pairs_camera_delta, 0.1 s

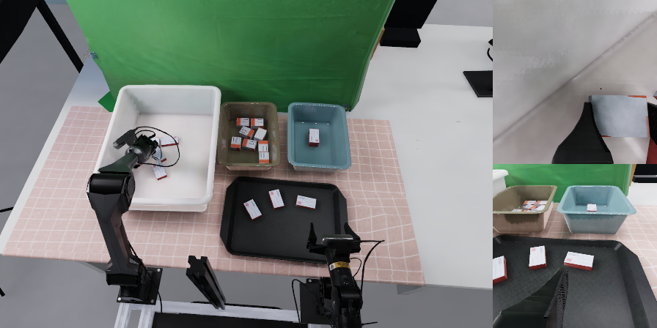R 253 195 920, 1 -66 75, 100 0 -1, 100. L -413 -26 1168, -39 15 91, 66 -65 39, 52. Camera 1029, 1 -51 -86

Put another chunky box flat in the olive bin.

R: position x=+0 y=+0 z=+0 rotation rx=+0.0 ry=+0.1 rz=+0.0 | L: position x=+1 y=-4 z=-6 rotation rx=-0.1 ry=+0.0 rz=+0.0 grip=-17
